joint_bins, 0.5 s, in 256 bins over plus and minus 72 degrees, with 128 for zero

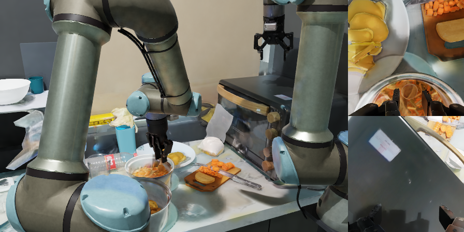R joints 65 -88 91 -102 -98 20, 536 -438 442, 9 -18 -98, 71 70 -6, 82. L joints 52 -63 112 -143 -93 -146, 520 41 104, 2 -10 -100, -95 -31 1, 34. Camera -465 371 645, 88 -34 -34, -36 -93 0

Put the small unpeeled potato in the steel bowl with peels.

128 128 128 128 128 128 240 130 135 134 109 122 131 101
